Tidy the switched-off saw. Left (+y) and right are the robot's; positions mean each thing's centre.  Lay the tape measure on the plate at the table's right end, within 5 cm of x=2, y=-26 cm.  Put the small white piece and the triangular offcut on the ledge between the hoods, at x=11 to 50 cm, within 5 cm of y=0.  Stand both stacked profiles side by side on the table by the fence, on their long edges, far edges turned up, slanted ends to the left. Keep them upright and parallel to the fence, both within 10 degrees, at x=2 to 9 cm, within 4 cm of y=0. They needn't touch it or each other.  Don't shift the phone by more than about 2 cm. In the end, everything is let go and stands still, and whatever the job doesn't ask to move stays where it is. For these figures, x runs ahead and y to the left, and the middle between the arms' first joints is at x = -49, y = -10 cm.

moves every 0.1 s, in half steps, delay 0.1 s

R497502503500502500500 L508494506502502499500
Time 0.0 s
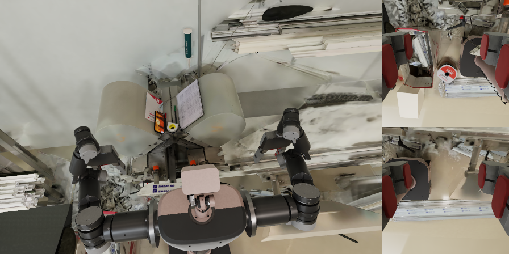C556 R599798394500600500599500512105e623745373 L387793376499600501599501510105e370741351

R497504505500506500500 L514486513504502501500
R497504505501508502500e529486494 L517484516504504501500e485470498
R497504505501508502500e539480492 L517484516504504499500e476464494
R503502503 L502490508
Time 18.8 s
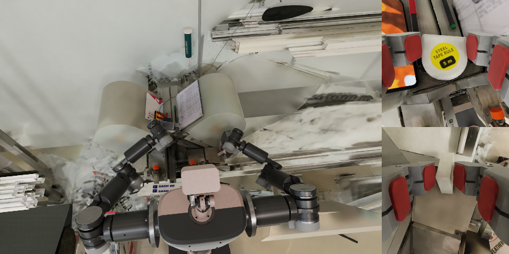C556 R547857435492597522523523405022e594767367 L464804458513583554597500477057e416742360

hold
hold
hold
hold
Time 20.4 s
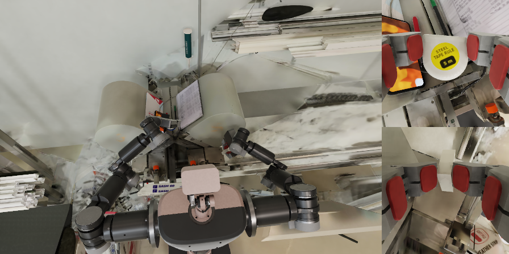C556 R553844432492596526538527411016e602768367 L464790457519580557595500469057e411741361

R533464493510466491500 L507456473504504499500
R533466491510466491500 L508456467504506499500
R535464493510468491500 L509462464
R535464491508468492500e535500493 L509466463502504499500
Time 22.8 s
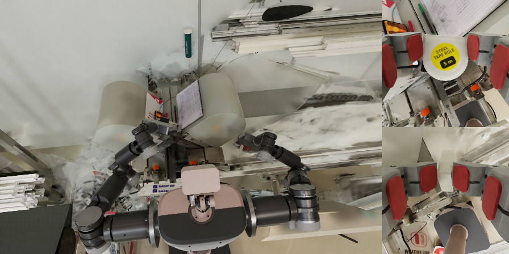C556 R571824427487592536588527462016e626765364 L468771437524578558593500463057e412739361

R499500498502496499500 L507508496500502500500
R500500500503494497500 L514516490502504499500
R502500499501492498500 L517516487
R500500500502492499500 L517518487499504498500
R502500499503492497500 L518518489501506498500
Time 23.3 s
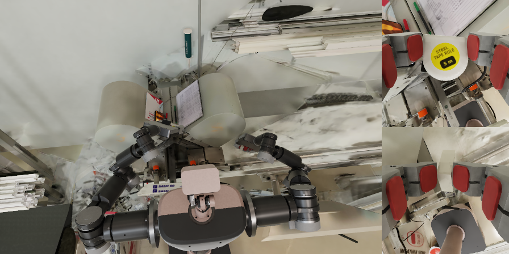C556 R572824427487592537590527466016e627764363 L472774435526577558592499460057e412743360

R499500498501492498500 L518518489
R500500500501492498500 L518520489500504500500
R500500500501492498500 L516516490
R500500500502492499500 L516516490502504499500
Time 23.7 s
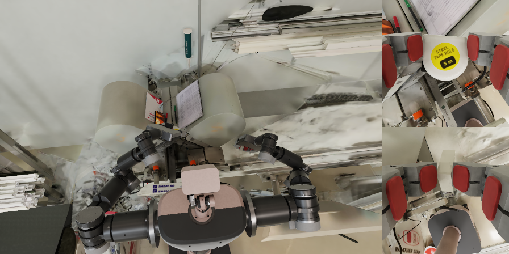C556 R572824427487592537593525472016e628764363 L475778433528577558590499457057e412747359

R500500500504492499500 L518518489502506499500
R499500498503492497500 L518520489
R499500498501492498500 L518520491500504500500
R500498500501492498500 L518518491501504498500
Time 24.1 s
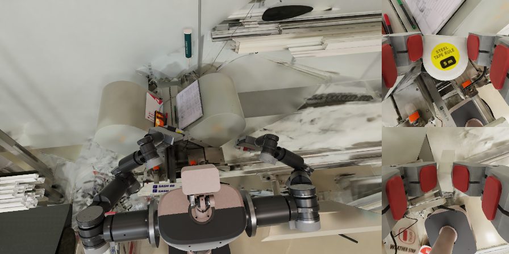C556 R572824426486591538594524477016e630764362 L479782430530576558589499454057e413751358

R500498500503492497500 L516518490501504498500e511528489
R500500500504492499500 L518520489e515526488
R499500498502494499500 L518520489500504500500
R499502498501494498500 L517516493
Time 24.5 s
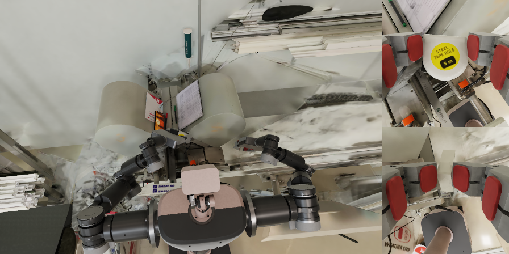C556 R572824426485591539596524483016e631764361 L483785428533575557587499451057e414755356

R498500501501492498500 L517520495502504499500
R500500500501492498500 L517522495501506498500
R499500498502492499500 L517522495e512526484
R499500498504492499500 L517520495500504500500e519524485
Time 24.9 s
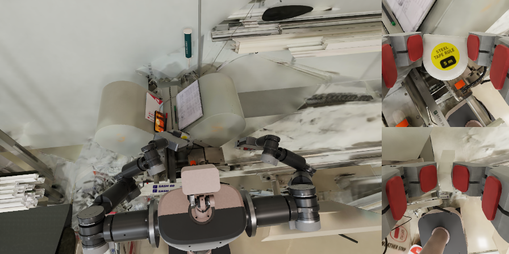C556 R572824427484591539597522487016e632764361 L486789428535574557586499449057e414758354

R502500499503492497500 L519520493500506500500
R500500500501492498500 L517520495
R500500500501492498500 L515520496502504499500
R499500498501492498500 L516518498e508524483
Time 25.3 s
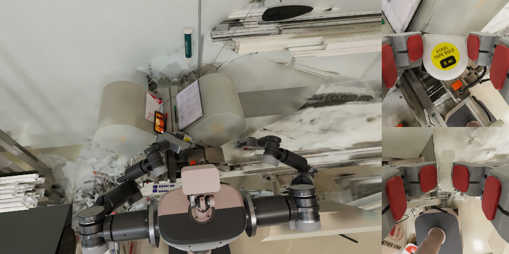C556 R572824427483590540597521493016e634763360 L490793427537574556584499446057e416762352

R499498498502492499500 L514522498500504500500e514522484
R500498500504492499500 L518522497499504498500
R500500500503492497500 L516522500501504498500
R499500498501492498500 L518522499
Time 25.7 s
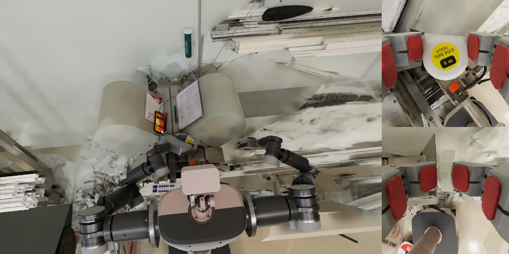C556 R572824426482590540598520500016e635763360 L495798426540573556582498443057e417766349

R500500500501492498500 L516522500500504500500
R500500500501492498500 L518522499
R500500500502494499500 L515520500500504500500e516520481
R500500500504494499500 L515518500502504499500e517522479
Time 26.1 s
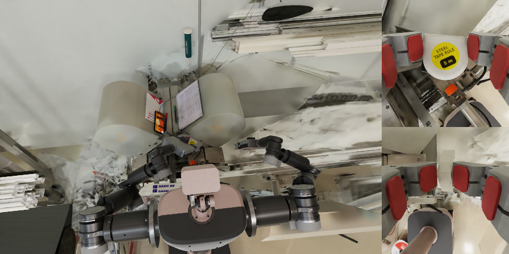C556 R572824427481590540598518505016e636762359 L498802426541573555581499441057e417769347

R501500498503492497500 L516520500501504498500
R499500498501492498500 L518522499
R500500500501492498500 L516524500500504500500
R500498500501492498500 L516522500
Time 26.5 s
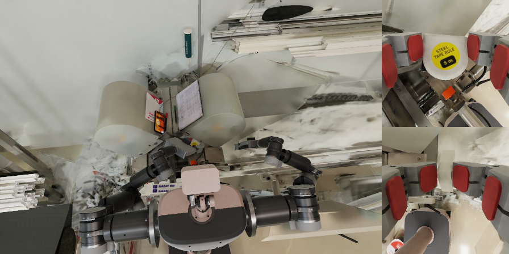C556 R572823427480589541598517510016e637762358 L501806427544571555579498439057e419772344

R499498498503492497500 L515522502502504499500e512514482
R500500500504492499500 L516522500502506499500e511516480
R499500498502492499500 L516520498
R502500499501492498500 L515518500499502498500
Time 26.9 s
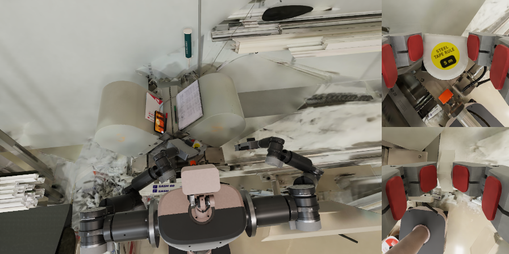C556 R572824427479589541598515516016e639762358 L505811427546571554577499436057e420775342

R500500500501492498500 L517520502499504498500
R499500498501492498500 L516522500502504499500
R499500498503492497500 L515522500502504499500e510510485
R500498500504492499500 L516524500500504500500e513508486
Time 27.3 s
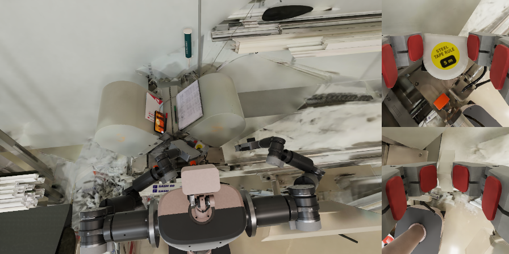C556 R572824426478589541597513522016e640761357 L509816427548570553574499433057e420776340

R498500501502492499500 L519522501500504500500
R499500498501492498500 L517522502502504499500
R499500498501494498500 L513520501
R500500500501494498500 L513520501500504500500
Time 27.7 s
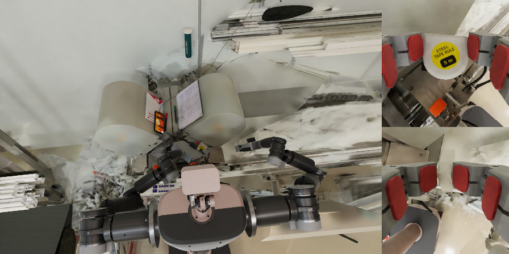C556 R572823427477588541596512527016e641761357 L513819427550569552573498432057e422777338

R499500498503492497500 L516520500
R499498498504492499500 L516520500502504499500e510506489
R499500498502492499500e514488496 L516522500502506499500
R500500500501492498500e512486499 L516524500
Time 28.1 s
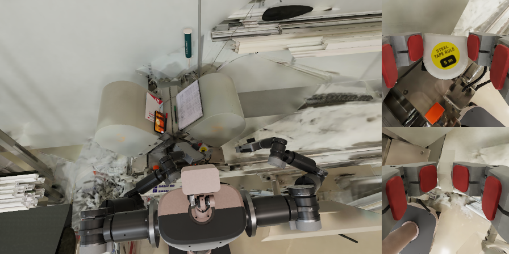C556 R572823427476588542594510532016e642760356 L516824427552569551571499429057e422778337

R502500499501492498500 L517520502500504500500
R499500498501492498500 L516520500499506498500
R499500498501492498500 L515518500
R499500498504492499500 L513520503502502499500e510504491
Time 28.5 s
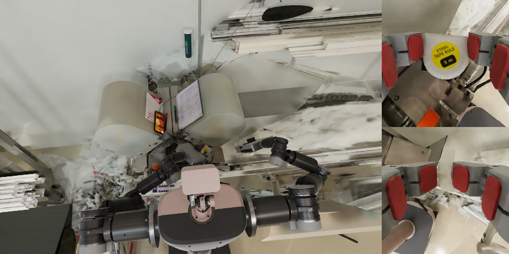C556 R572823427475588541592508538016e644758355 L520829427554568549568498427057e423778336

R500500500504492499500 L515524502
R499500498501492498500 L515524500500504500500
R500498500501492498500 L517522502
R500498500501492498500 L515522502500502500500
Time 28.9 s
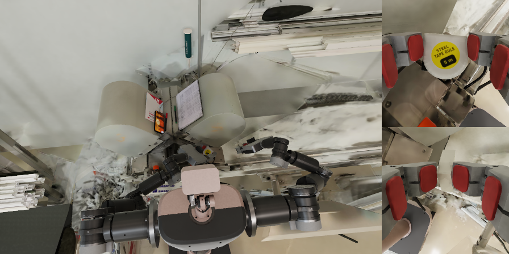C556 R572823427474587541590507543016e645758355 L523834427555568548566499425057e424778336

R499500498503492497500 L515524502502504499500
R499500498503492497500 L515522502
R499500498501492498500e512484499 L511520501
R500500500502492499500e514482498 L511522503
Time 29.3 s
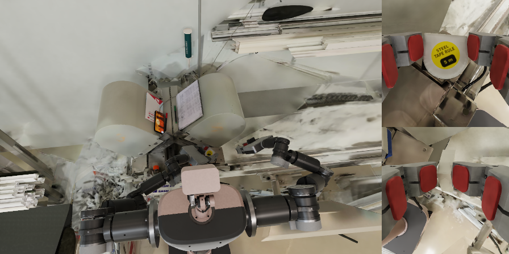C556 R572823427473587541588504547016e647757354 L526839428557567548565499424057e426778336

R500500500502492499500 L510524506500502500500
R500498500501492498500 L507526504
R499498498503492497500 L508524506
R499500498503492497500 L510524506
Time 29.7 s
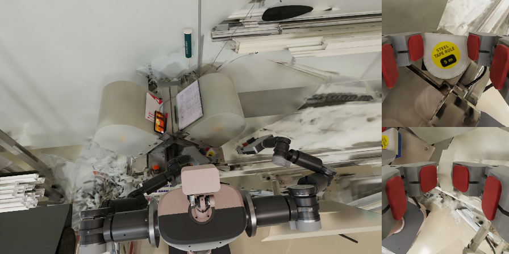C556 R572823427472587541585503552016e648754354 L528844429557567547564499423057e428777336

R499502496501492498500 L510524508
R500500500502494499500 L505520505
R500498500502496499500 L502514501
R499500498501496498500e508484500 L503512503
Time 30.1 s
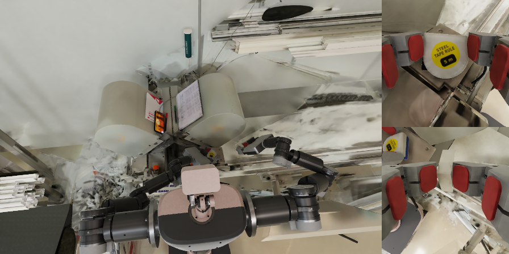C556 R572823427471586541583501556016e649753353 L530848430557567547564499423057e430775337

Re509484502 L503512503
L502510501
L501508502
L501506502
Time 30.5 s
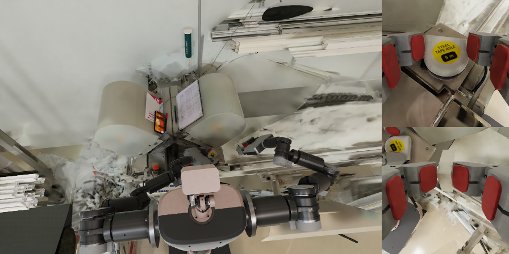C556 R572823427471587541582500557016e650752354 L531850431558567547564499423057e431774337

L500502500
L500498500
L502498499500500500519
L500498500500500500519
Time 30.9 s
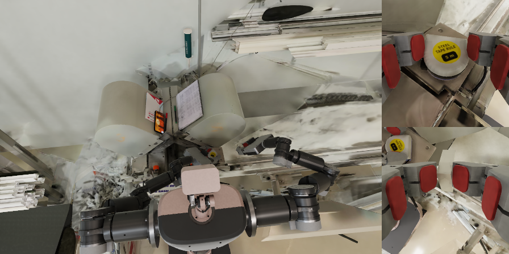C556 R572823427471587541582500557016e650752354 L531850431557567547564499423063e431773337

L500496500500500500511
L500496500500500500506
L497486497
L494478493
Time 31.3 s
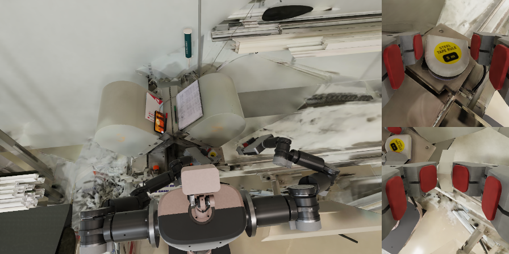C556 R572823427471587541582500558016e650752354 L530849431557567548564499424079e431774337

L497484495
L494486491
L491480488498500501507
L491478488
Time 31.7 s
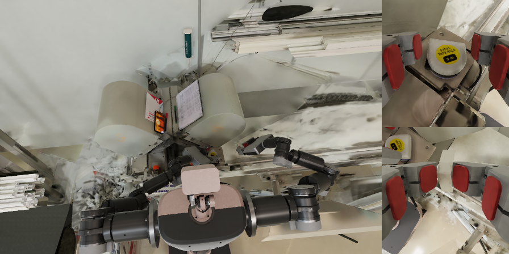C556 R572823427471587541582500558016e650752354 L529845430557567548565499424080e429776336

L491478488
L488478487499502502500
L491482490
L489486490499500502505
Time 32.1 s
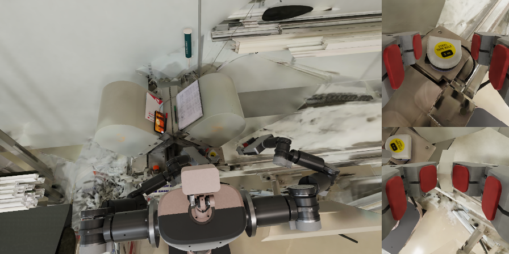C556 R572823427471587541582500558016e650752354 L527841426557568546564499423081e426778336

L486484487
L486482485499502502500
L486482485
L484484486497500503500
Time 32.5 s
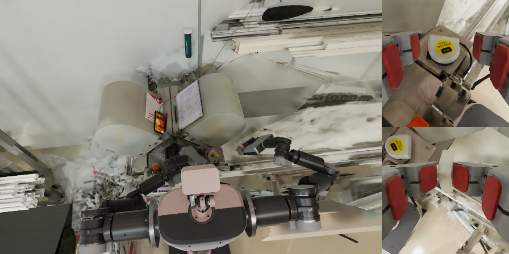C556 R572823427471587541582500558016e650752354 L524837424556570545564499423084e424778336

L486482485
L488480485499500502500
L489486489
L489484490499502502500
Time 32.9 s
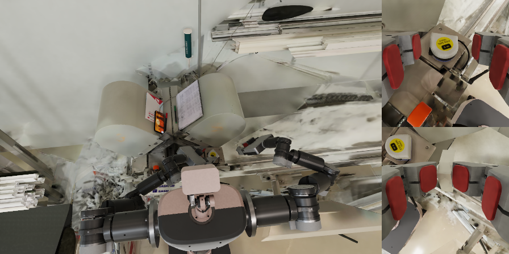C556 R572823427471587541582500558016e650752354 L520833421554572544563500423086e423779336

L486484487497502503500e508500498
L484482486497500503500e507500496
L486482485497500503500
L484484486
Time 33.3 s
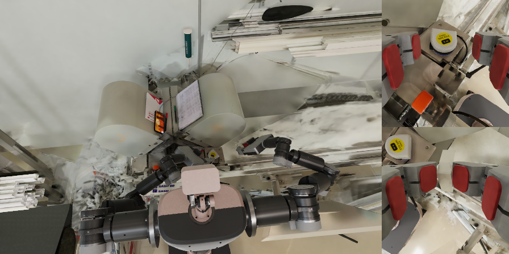C556 R572823427471587541582500558016e650752354 L517831418553574542563499422083e423779336

L486482485499502502500
L484484486497502505500
L484486488
R496498501 L486482487499500502500
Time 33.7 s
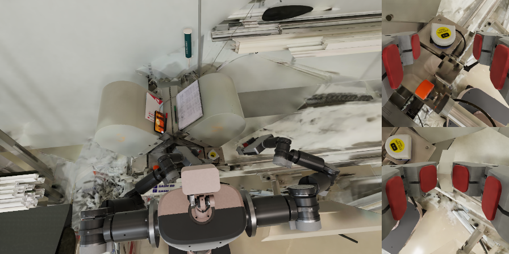C556 R572823427471587541582500558016e650751354 L514827414551576540562499422085e423778337

R494496500 L484484486497500503500
R494494500e501496502 L484484486497500503500
R492494502 L484484486497500503500
R494496502501500502500 L486482485499502502500
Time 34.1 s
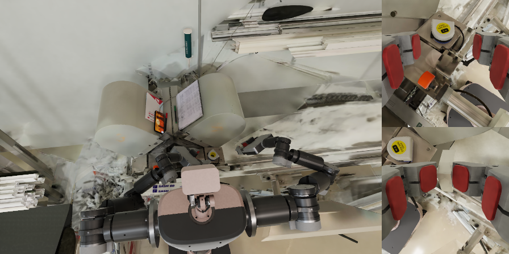C556 R571822427471586541582500558016e650751355 L510824411549578538562499421083e423777338

R492496500 L486482487499502502500
R494498500 L487486489
R488492501502500501500 L489488490499500502500
R480486501 L489490490
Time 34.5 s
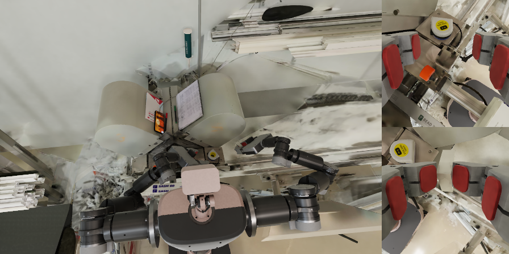C556 R569821427470586541582500558016e649751355 L507821408548580536561499421085e422776339

R476484502502500501500 L489488490499500502500
R474482503e478518512 L489488489497500503500
R476484502502500501500e482512511 L489488490
R480488501 L492490494499502502500
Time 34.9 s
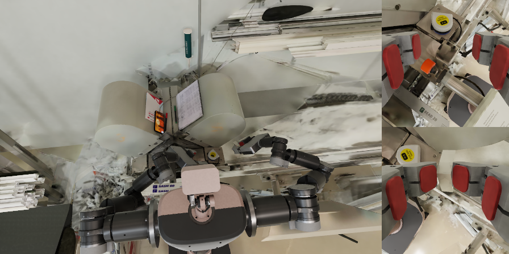C556 R564818427470585543582500557016e645753358 L504818406546581535561499421085e423775340

R482488501502500501500 L495494495
R478486502 L497494497
R476484502503500503500 L495498495
R474484503e497480513 L495498495e490496509
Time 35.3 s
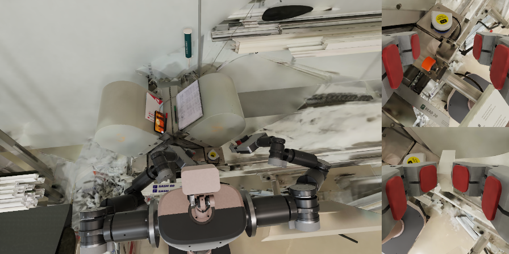C556 R560815427469584544582501557016e643752360 L503817405546582534560499420085e423774341

R480486501504500501500 L495496495499500502500e490494511
R476484502 L493496496
R480484503e476514513 L495496497
R482488501502500501500e477522508 L497498497
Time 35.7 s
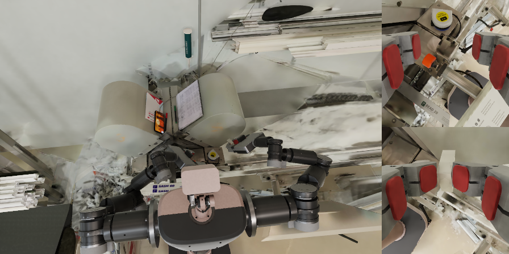C556 R555812428468583546582500557016e643747363 L502817404545583534560500420083e422773342

R477488500 L497498497500502500500
R480486501502500501500 L497498497
R476484502e473520509 L495498497
R475486500502500501500e467526509 L495496497499500502500
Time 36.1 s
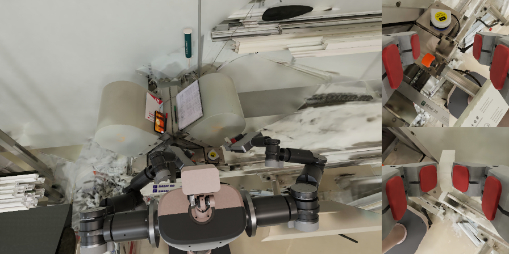C556 R551809428467582547582500557016e638749366 L501816403545583533560500420085e421773342

R473484501 L495498497
R475484500503500503500 L497496497
R476484502e464532504 L497498495500502500500
R480488501e453542504 L497498497
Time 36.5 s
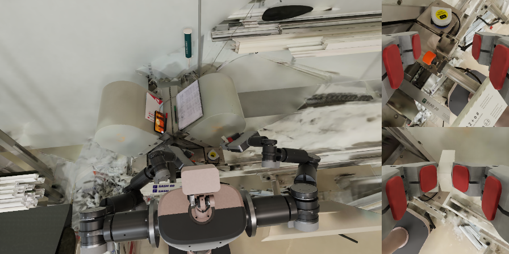C556 R546806429466580549582500557016e633752368 L500815402544583533559500420084e422773343

R470486498501500504500 L495498497
R473484499 L495498497
R476486502502500501500e457526503 L495500497499502502500
R476484502503500503500e452534500 L497500497e494492508
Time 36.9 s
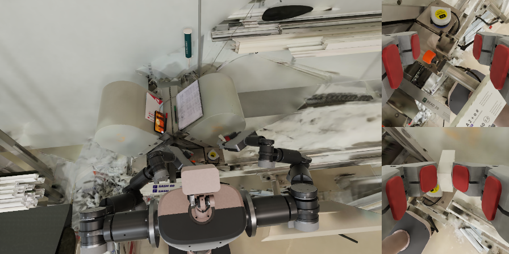C556 R540802429466579550582499557016e624757369 L499815401544584532558500419084e421773343

R470486498 L498498499
R473486501502500501500 L495498497
R476484502e457518501 L495498497
R480486501502500501500e451524496 L497498497
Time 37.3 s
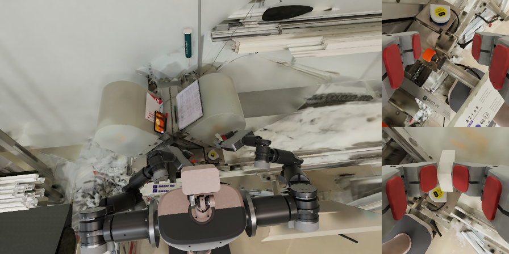C556 R536800429464578551582500557016e617760370 L499815401544584531558500419084e420772344

R473486499 L497500497498502501500
R475486500503500503500 L495500497
R476484502e462514496 L496498499
R476486502502500501500e451516496 L497498497501502502500
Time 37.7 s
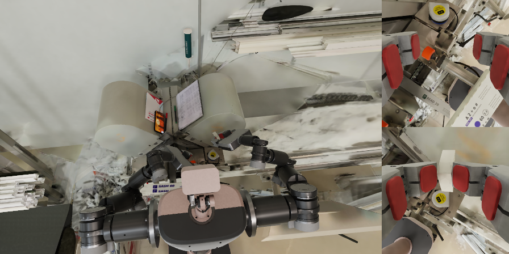C556 R530796430463576553582500557016e608762370 L498815400544584530557499418084e420772344

R471484500 L497498497
R475484500502500501500 L495498497
R477484500e461510494 L495500497
R480488501502500501500e456514491 L497500497
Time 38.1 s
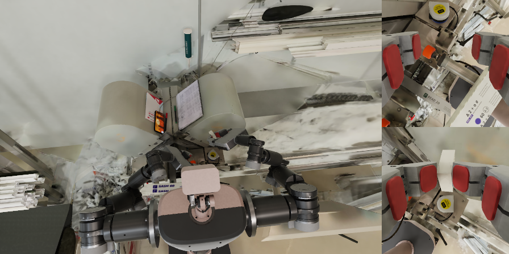C556 R526793430463575555582500557016e601763370 L497814399544585530557500418084e420772344

R475488500 L497500497499502502500
R475486500503500503500 L495500497
R475482500e463506493 L496498499
R478484502e456506491 L495500497
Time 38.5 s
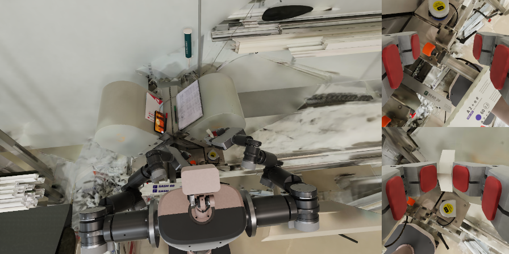C556 R521790431462573556582500557016e595764369 L496815398543586529556500417084e419771344

R473486501502500501500 L495500497
R473484501 L497500497500502500500
R475486500503500503500 L497500497
R479486499e465506487 L495500497499502502500
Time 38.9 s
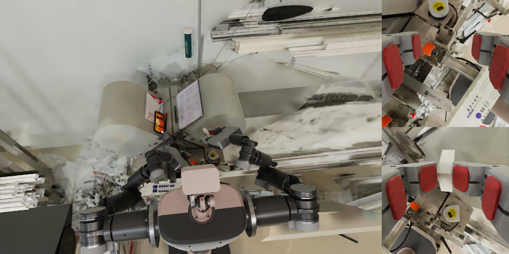C556 R517787431461572558583499556016e587764368 L495814398543585529555500417084e419771344

R482488501e459504486 L495500497
R471484500501500504500 L495500497
R475484500 L497500497
R477484500502500501500 L497500497500502500500
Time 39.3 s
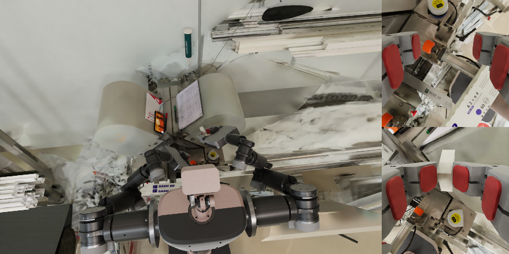C556 R511784431460571559583500556016e581764367 L494814397543586528555500416083e419771345

R476484502 L495500495
R476486502502500501500e476494494 L495500495501502502500
R478486502e478496494 L495500497
R477486500502500501500 L495500497498502501500
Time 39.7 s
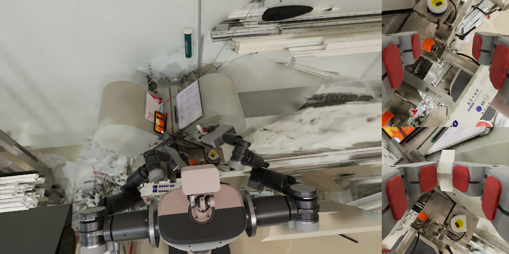C556 R507781432460569560583500556016e578762367 L493814396542586528554501416085e418771345

R478486502 L493500496498504501500
R476486502502502501500 L493500496
R475484500503502503500 L492502494501502502500
R484488500 L495500495
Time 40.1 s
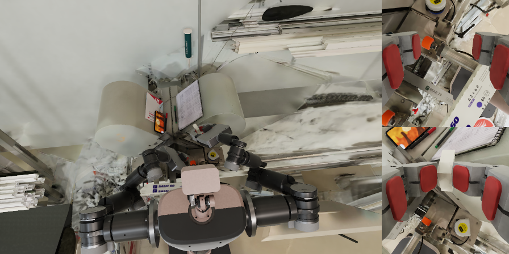C556 R502778432459568561583500555016e574760366 L492814395542587526552501414084e418771345

R484492502 L492502494499504502500
R478490504502500501500 L487504491499506502500
R476488504 L485504490501506502500
R484492502 L490502492
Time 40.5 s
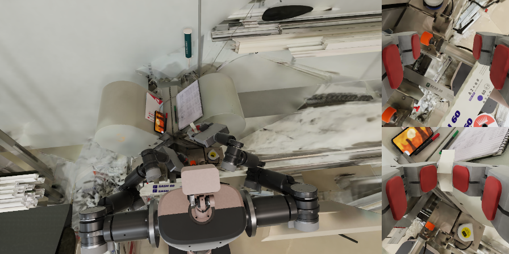C556 R498776433459566562583500555016e572758366 L490815393542588524549501413085e417771345

R483496505502500501500e506492507 L490504492499504502500
R475498509e506494507 L487506489499508504500
R476498511502500501500 L484506488499508504500
R479498508 L485506490499506502500
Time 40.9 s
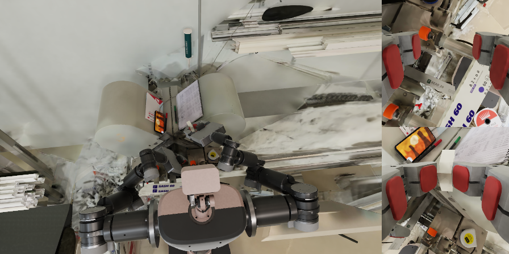C556 R493774435458565564583500555016e572756367 L487817390540589521544502410082e415772345

R482504509502500501500 L485504490499506502500
R479508514 L484506488499506504500
R479512514502500501500 L484506488501508502500
R479512514 L484506488499508502500
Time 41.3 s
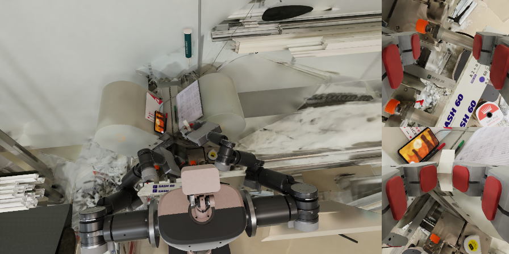C556 R488775437457563565583500555016e571757367 L483817388540590519539502408085e413772345

R479512514502498501500 L483506490499506504500
R485510512 L487506489499506502500
R485512512 L487506489499506502500e504506493
R483514515502500501500 L484506488501508504500e506508492
